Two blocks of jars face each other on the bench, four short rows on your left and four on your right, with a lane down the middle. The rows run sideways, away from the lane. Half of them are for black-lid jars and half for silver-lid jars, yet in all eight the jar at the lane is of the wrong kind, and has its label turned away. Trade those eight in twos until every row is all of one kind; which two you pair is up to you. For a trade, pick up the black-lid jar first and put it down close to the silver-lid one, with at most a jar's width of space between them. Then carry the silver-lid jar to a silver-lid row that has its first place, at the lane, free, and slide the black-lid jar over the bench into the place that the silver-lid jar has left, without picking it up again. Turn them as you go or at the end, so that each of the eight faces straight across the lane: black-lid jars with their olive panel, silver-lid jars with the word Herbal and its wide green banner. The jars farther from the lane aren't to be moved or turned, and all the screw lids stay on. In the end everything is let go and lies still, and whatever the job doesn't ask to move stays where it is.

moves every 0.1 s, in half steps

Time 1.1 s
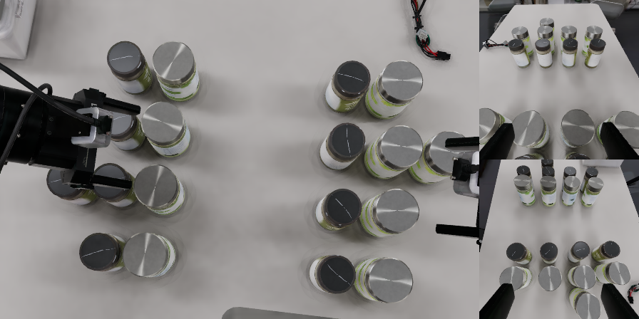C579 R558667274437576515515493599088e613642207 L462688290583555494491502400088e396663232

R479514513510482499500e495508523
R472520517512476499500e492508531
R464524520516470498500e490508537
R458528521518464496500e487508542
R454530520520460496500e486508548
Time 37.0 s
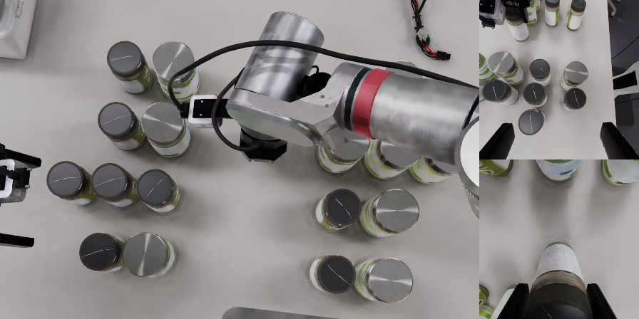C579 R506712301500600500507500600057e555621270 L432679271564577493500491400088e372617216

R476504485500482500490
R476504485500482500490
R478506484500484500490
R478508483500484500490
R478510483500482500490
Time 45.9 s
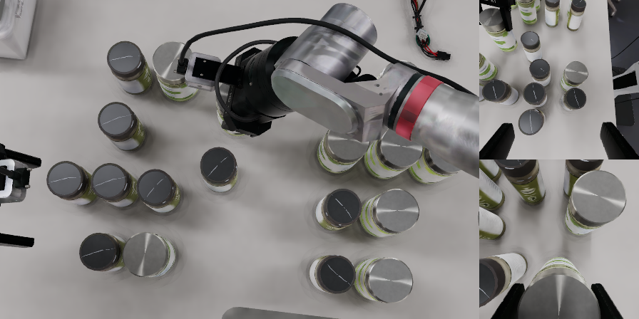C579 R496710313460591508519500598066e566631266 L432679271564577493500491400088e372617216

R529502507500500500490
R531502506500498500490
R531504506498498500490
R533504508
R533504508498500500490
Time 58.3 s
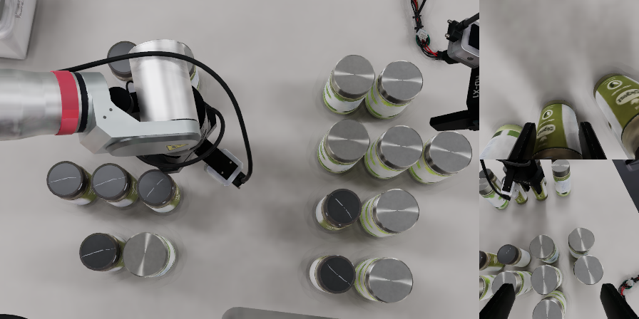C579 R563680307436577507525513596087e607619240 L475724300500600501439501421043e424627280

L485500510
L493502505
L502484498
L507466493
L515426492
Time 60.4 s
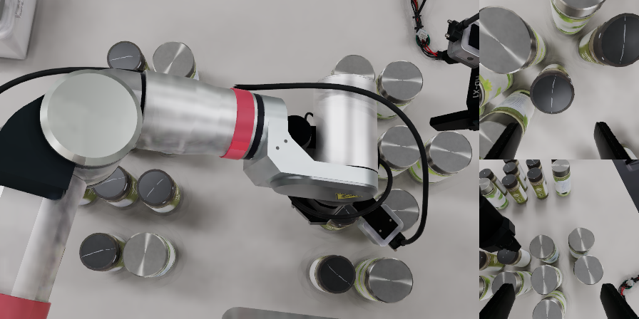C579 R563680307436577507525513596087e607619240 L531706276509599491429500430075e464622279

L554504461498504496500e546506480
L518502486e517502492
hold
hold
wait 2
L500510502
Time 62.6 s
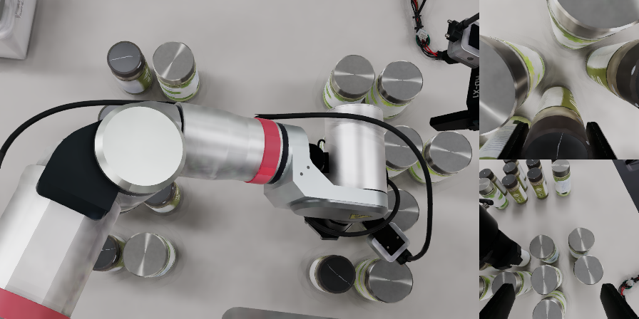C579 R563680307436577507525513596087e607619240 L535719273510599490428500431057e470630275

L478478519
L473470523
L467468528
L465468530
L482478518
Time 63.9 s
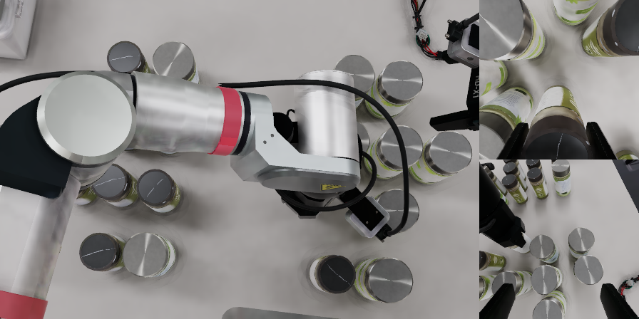C579 R563680307436577507525513596087e607619240 L526711280510599490430500428057e461624280

L476500521500472500490
L476504519500472500490
L476504519500474500490
L476504521500474502490
L476504521500472502490
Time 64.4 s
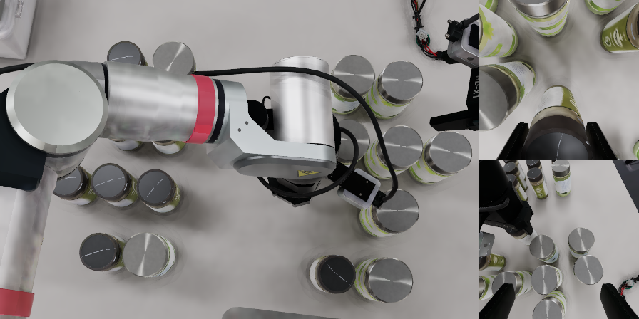C579 R563680307436577507525513596087e607619240 L521711285512599494451500413057e455623282

L476504519500472500490
L476504519500472500490
L476504519498472500490
L476504519498472500490
L476504519500472500490
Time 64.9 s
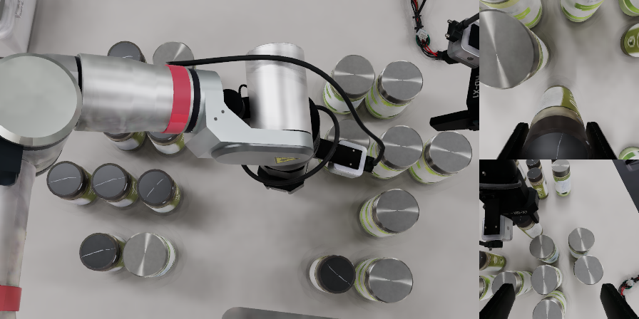C579 R563680307436577507525513596087e607619240 L516711291514599497479500402057e449622283

L476504519500474500490
L476504519500472500490
L476504519500472500490
L476504519500474502490
L476504519500472502490
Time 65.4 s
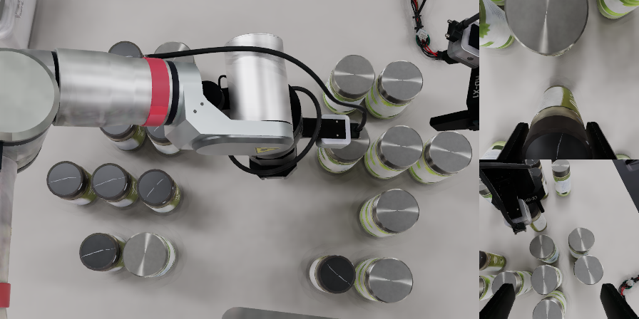C579 R563680307436577507525513596087e607619240 L511711296514599501504500400057e445621283

L476504519500472500490
L474506521500472500490
L474506519500472500490
L476508519500474500490
L476512519500474502490
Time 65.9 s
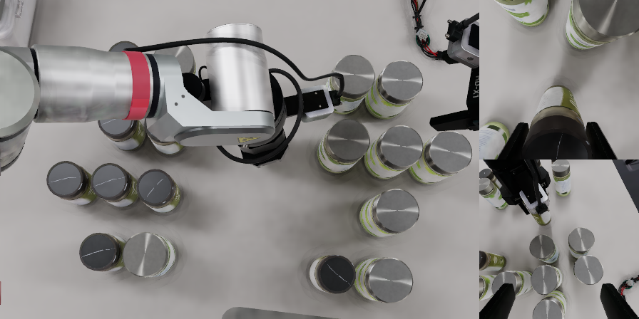C579 R563680307436577507525513596087e607619240 L505712301514599505530500405057e441621283

L483510512500484502490
L483510512500484500490
L480512517498476500490
L481510512500482500490
L483508510500482500490
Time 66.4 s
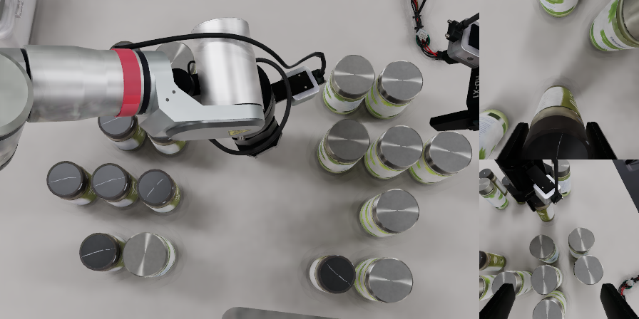C579 R563680307436577507525513596087e607619240 L502713305513599507544500410057e440622283

L480512515498476500490
L483510512500484502490
L483510512500484502490
L480510517500476500490
L483510512500484500490
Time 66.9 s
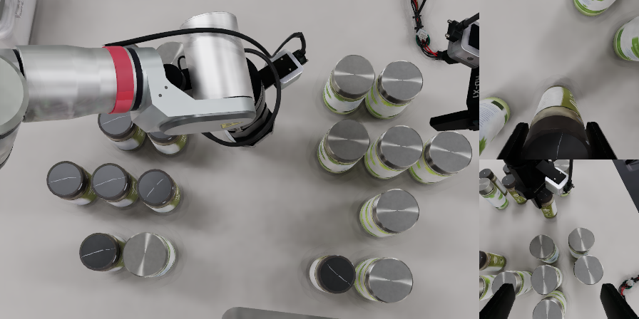C579 R563680307436577507525513596087e607619240 L498715309511599509561500421057e438622283

L481510512500484500490
L480512515500476500490
L481510512500484502490
L483510512500484502490
L480510517500476500490
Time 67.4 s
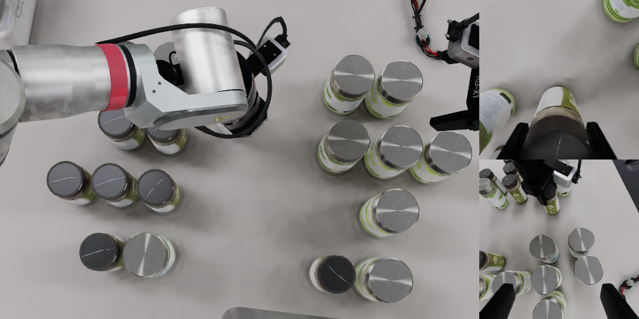C579 R563680307436577507525513596087e607619240 L495716312510599511572500431057e437623283

L483510510498484500490
L490512503498496502505
L496514498
L498514496
L496510498
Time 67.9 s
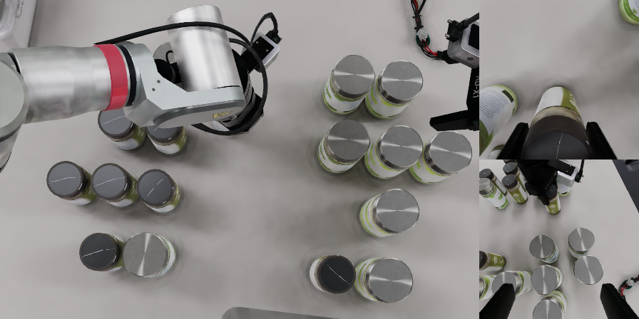C579 R563680307436577507525513596087e607619240 L494719313509599510577500436057e437625283

L498506498500500500515
L498504498500500500515
L496488498500500500510
L496472498
L498438502
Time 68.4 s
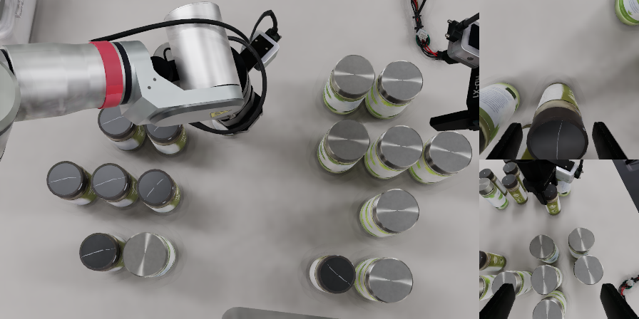C579 R563680307436577507525513596087e607619240 L493714313509599510577500436071e435622283

L500416500
L477424523502498500513
L451442542502500500513
L461470529505540505507
L489492509507582509500
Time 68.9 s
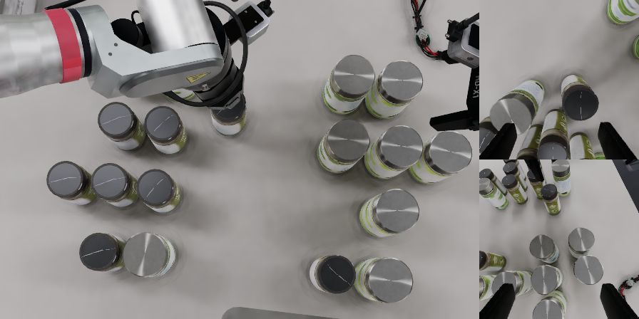C579 R563680307436577507525513596087e607619240 L487700318509599511560504420084e429613283

L500502498507594509500
L498502498507592509500
L498502498505550505500
L498502498500508502500
hold
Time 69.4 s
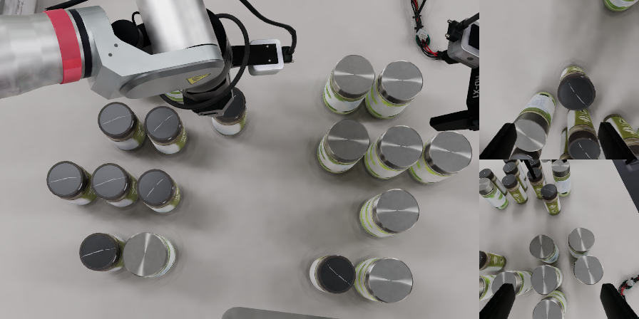C579 R563680307436577507525513596087e607619240 L487700318509599511514509401084e428614282

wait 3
L488510514497488492500e481514496
L457524545495462474500e444542485
L412538571494440466500e414558472
L406534558495448476500e430546472
L452518524497476490500e468522486
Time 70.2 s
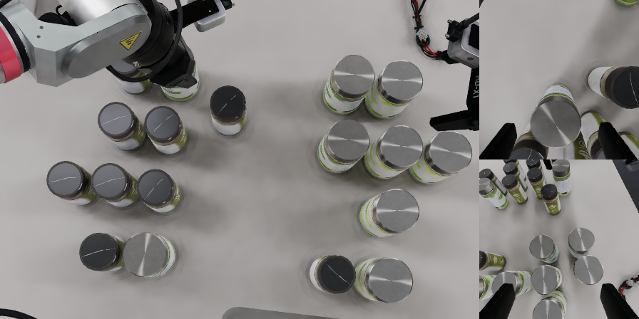C579 R563680307436577507525513596087e607619240 L473706329523596513547501412084e416622279

L492504503500494496500
hold
hold
hold
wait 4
L502512500
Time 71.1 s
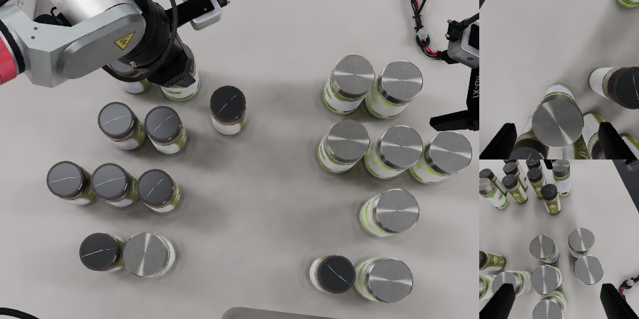C579 R563680307436577507525513596087e607619240 L473706330524596514548500412084e415623278

L502522498
L502530496
L500532498
L500532498
L498530498
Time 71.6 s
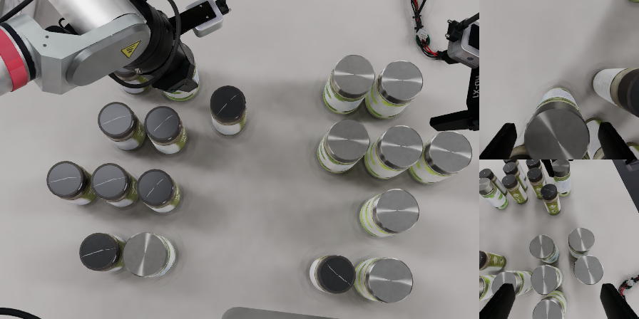C579 R563680307436577507525513596087e607619240 L473713330525596514549500413084e417627278

L498530498498502502490
L500532498498502502490
L502520496500500500472
L500508496500500500477
L498502498500500500487
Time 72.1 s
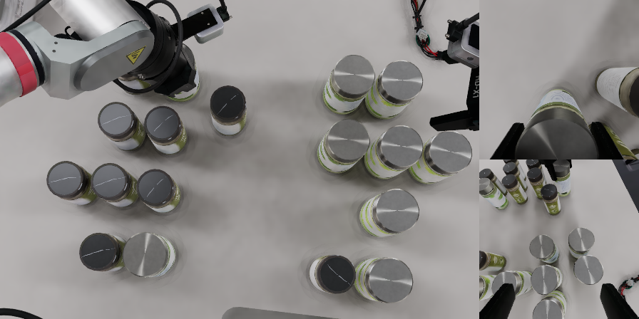C579 R563680307436577507525513596087e607619240 L473717329524596514548500412066e419629278

L498502498498500500487
L498502498498500500487
L506494501
L514486502
L531476508
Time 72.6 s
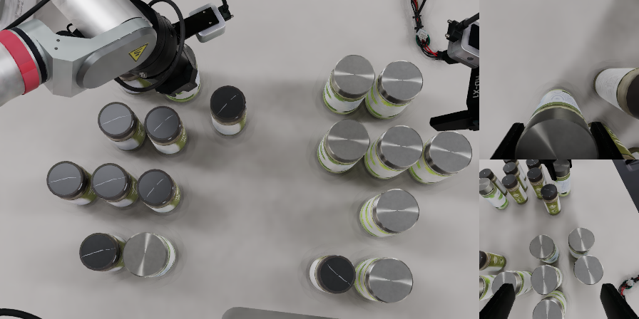C579 R563680307436577507525513596087e607619240 L474716330524596513548500412066e420629279

L542468513
L548464516
L551464518
L533476510
L513490505
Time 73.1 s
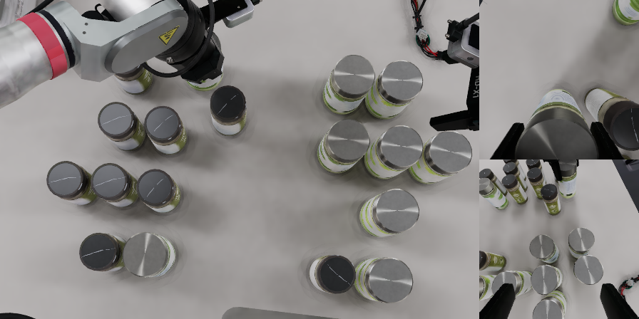C579 R563680307436577507525513596087e607619240 L483710332524596513548500412066e427627281

L502496502
L502496502
L502496502
L502496502
L502496502
L502498502
hold
L512498503502504500490
L525498505500510500490
L531500506500512500490
L529500507500510500490
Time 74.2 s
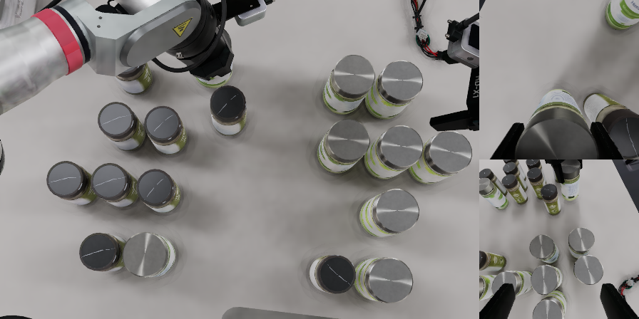C579 R563680307436577507525513596087e607619240 L487710333525596512543500410066e431628281

L529500505500510500490
L529500507500508500490
L525500505500508500490
L526500499500508500490
L528500495500510500490
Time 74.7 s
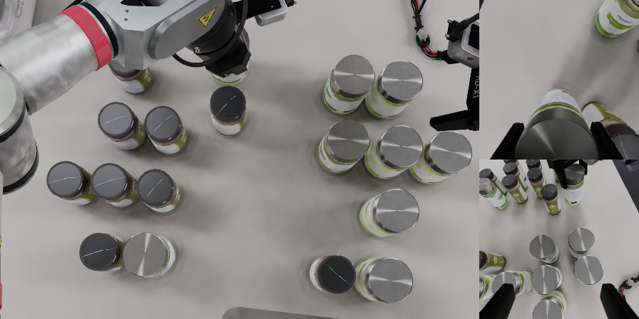C579 R563680307436577507525513596087e607619240 L495710334526596509534500406066e439629282

L529500492500512500490
L528500495500510500490
L529500492500510500490
L529498492500510500490
L526498495500508498490
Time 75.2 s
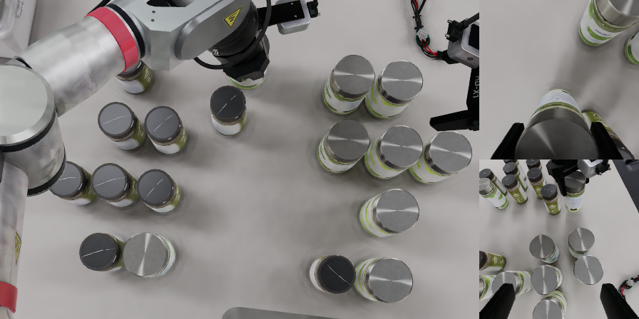C579 R563680307436577507525513596087e607619240 L502710332527596507525500403066e446630281

L521500489500508498490
L520502483500510500490
L524502481500510502490
L522500481500510502490
L522502479500512500490
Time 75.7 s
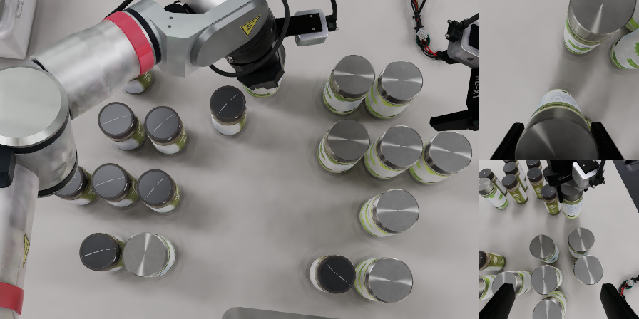C579 R563680307436577507525513596087e607619240 L507709329527596505518500402066e448630281

L520502480500512500490
L518502484500510500490
L514502480500510502490
L511502475500510502490
L509502473500510502490
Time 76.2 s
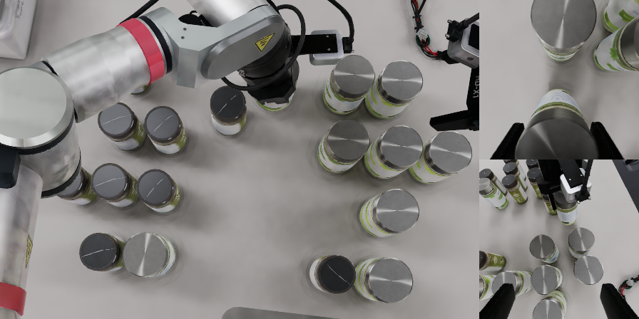C579 R563680307436577507525513596087e607619240 L513710322528596502507500400066e449630281

L505502477502510500490
L507502477502510500490
L507504475500510502490
L505504477498510502490
L503504475500510500490
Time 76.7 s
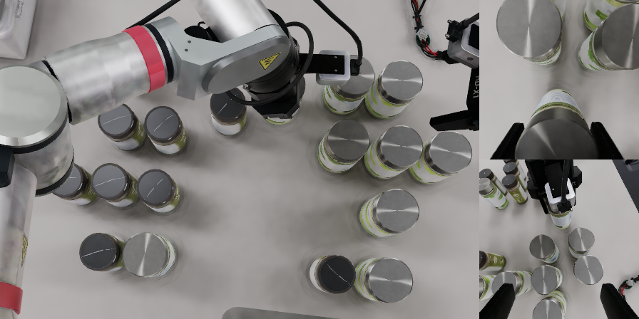C579 R563680307436577507525513596087e607619240 L515709316528596500498500400066e447630281

L503502471500510500490
L498504470500510502490
L498506470500510502490
L499506472500510500490
L499504472500508500490
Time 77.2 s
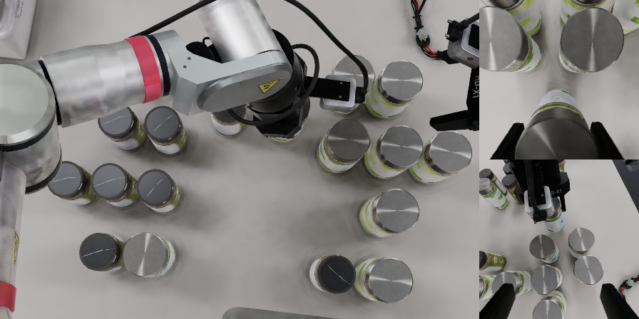C579 R563680307436577507525513596087e607619240 L516709309528596497488500401066e445629282

L497504474500508502490
L499504474500510500490
L499504474500510500490
L499506472500510502490
L498506470498510502490
